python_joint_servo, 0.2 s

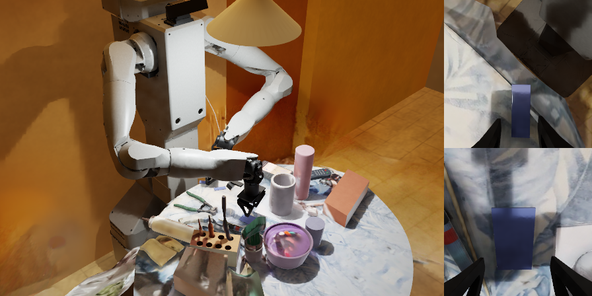R joints -60 -31 90 91 39 37 70, 522 -13 57, 1 2 -100, -21 98 2, 61. L joints 36 46 -89 -119 -24 23 62, 231 15 14, -21 -28 -94, -68 73 -6, 34. Camera 1480 -1027 1298, -61 55 -56, 67 74 0
right.servo_j([-1.054, -0.535, 1.579, 1.585, 0.679, 0.643, 1.219])
right.gripper.move(0.061)
left.servo_j([0.635, 0.802, -1.549, -2.080, -0.415, 0.407, 1.084])
left.gripper.move(0.034)

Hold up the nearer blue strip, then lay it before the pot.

right.servo_j([-1.049, -0.537, 1.579, 1.589, 0.681, 0.632, 1.219])
right.gripper.move(0.062)
left.servo_j([0.633, 0.801, -1.549, -2.075, -0.419, 0.399, 1.080])
left.gripper.move(0.031)
